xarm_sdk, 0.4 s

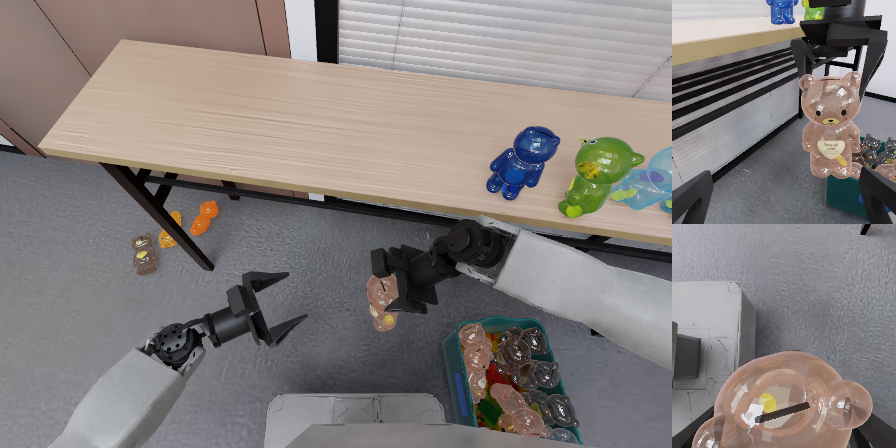R 356 -47 683, -8 54 -84, 100 2 -9, 74. L 340 139 700, 43 -90 -8, -90 -43 0, 89. Base. Camera 159 58 1321, 48 0 -88, 0 -100 0
right.set_servo_cartesian([356.5, -46.7, 682.7, -174.2, -32.6, 88.1])
right.set_gripper_position(698)
left.set_servo_cartesian([339.6, 138.9, 700.0, 178.7, -85.2, -63.2])
left.set_gripper_position(838)
base.move(0.0, 0.0, 0.0)

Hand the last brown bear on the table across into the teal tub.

right.set_servo_cartesian([326.3, -103.8, 646.8, -171.3, -27.0, 74.6])
right.set_gripper_position(592)
left.set_servo_cartesian([336.6, 140.6, 700.2, 177.8, -85.1, -62.3])
left.set_gripper_position(850)
